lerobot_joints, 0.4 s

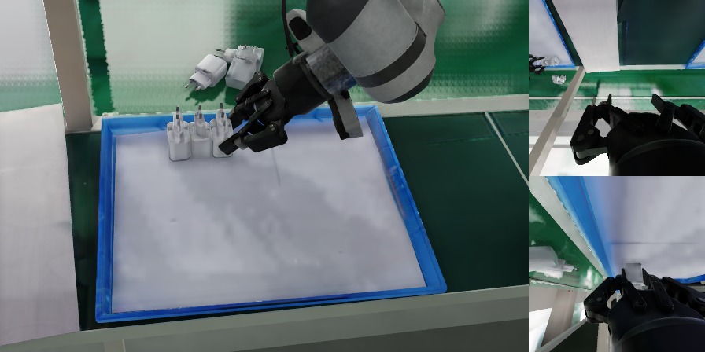R joints -44 57 60 -136 16 173 -107, 472 -84 32, 0 74 -67, -100 1 0, 39. L joints 2 -64 7 -161 3 127 5, 352 435 404, 50 0 -87, 1 100 0, 88. Camera -241 30 706, 67 -17 -72, -16 -98 8
{"right_j1.pos": -43.9, "right_j2.pos": 56.6, "right_j3.pos": 59.7, "right_j4.pos": -135.6, "right_j5.pos": 15.9, "right_j6.pos": 173.3, "right_j7.pos": -106.6, "right_grip.pos": 45, "left_j1.pos": 1.5, "left_j2.pos": -63.7, "left_j3.pos": 7.3, "left_j4.pos": -160.6, "left_j5.pos": 2.9, "left_j6.pos": 127.0, "left_j7.pos": 4.9, "left_grip.pos": 100}

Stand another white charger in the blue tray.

{"right_j1.pos": -43.7, "right_j2.pos": 56.7, "right_j3.pos": 59.6, "right_j4.pos": -135.5, "right_j5.pos": 15.8, "right_j6.pos": 173.4, "right_j7.pos": -106.6, "right_grip.pos": 7, "left_j1.pos": 1.5, "left_j2.pos": -63.7, "left_j3.pos": 7.3, "left_j4.pos": -160.6, "left_j5.pos": 2.9, "left_j6.pos": 127.0, "left_j7.pos": 4.9, "left_grip.pos": 100}
